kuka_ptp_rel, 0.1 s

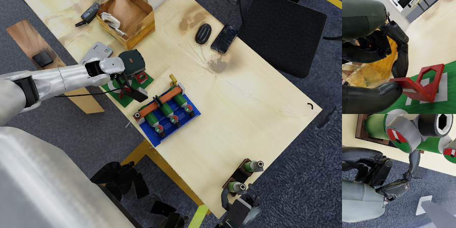R joints 13 -2 16 -82 4 -20 -22, 325 -212 90, 63 71 -31, 77 -62 14, 53, tips 23 91 131, 2 163 142, -23 94 76, -48 99 82, -69 120 74. L joints -20 36 -39 -72 -55 -17 4, 411 351 40, 5 21 -98, -96 26 0, 1, tips 20 -69 82, 7 -122 130, -18 -102 65, -33 -120 76, -54 -128 64. Camera 180 -41 901, 23 20 -95, 66 -75 0

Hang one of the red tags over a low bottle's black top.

R: PTP_REL {A1 1.59, A2 -1.62, A3 -0.18, A4 -4.23, A5 -0.02, A6 1.01, A7 1.37}
R: GRIP(57.9)
L: PTP_REL {A1 0.74, A2 1.26, A3 1.22, A4 -3.76, A5 1.71, A6 -1.47, A7 0.52}
L: GRIP(0.0)
